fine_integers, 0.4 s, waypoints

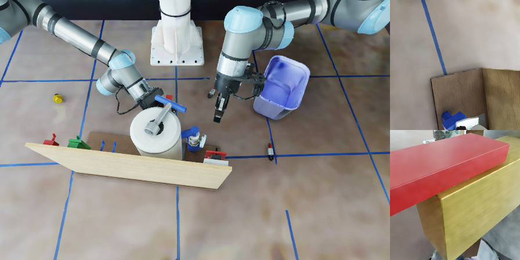R 479 -38 35, 60 52 -62, 66 -75 0, 68. L 526 136 201, 40 -14 -91, 85 -30 42, 0. Camera 849 21 817, -42 6 -91, 5 100 4
47941,-3757,3463,-24153,-9072,-11783,6794,52639,13558,20145,22552,15934,3549,2

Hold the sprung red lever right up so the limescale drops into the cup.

44018,-9443,6711,-24535,-9210,-11312,8273,49520,12368,19290,25031,11001,5378,3
